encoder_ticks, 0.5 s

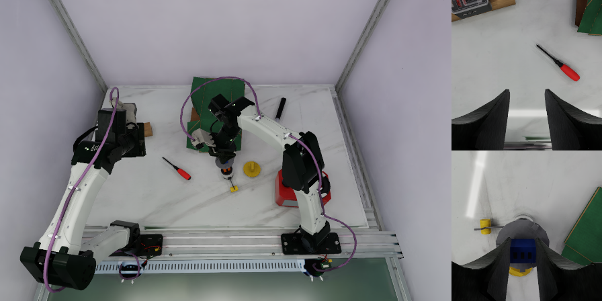R joints 40 119 107 -71 -29 -65, 280 4 131, -24 44 -86, 94 32 -10, 30. L joints -10 59 64 -51 -7 -7, 267 277 238, 70 0 -71, 0 -100 0, 44. Camera -184 -6 960, 51 -1 -86, -1 -100 0
2502,3400,3269,1238,1714,1309,30,1937,2718,2775,1471,1973,1968,44

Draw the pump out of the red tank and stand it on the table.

2503,3398,3239,1320,1669,1312,0,1937,2718,2775,1471,1973,1968,43
